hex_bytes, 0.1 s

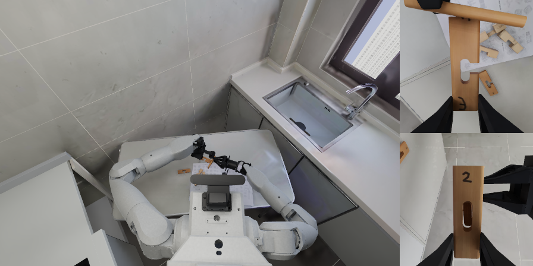R 71 1271 631, -94 -1 34, 1 -100 2, 27. L -31 1245 641, 4 100 4, -36 5 -93, 27. Camera 1445, -2 83 55, 100 2 0

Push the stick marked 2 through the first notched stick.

7FF7FD7FB800800800FFF8088248138068077FDFFF
